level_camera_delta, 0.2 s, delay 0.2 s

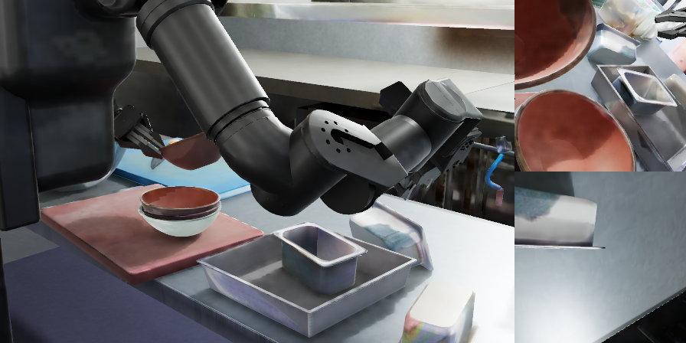R 284 355 1106, -1 70 71, 86 -36 37, 42. L -218 361 1379, 79 47 -40, -62 63 -48, 8. Camera 533, 0 29 96, 100 0 0

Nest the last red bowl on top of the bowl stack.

R501497502500500499501 L475485396530531530492
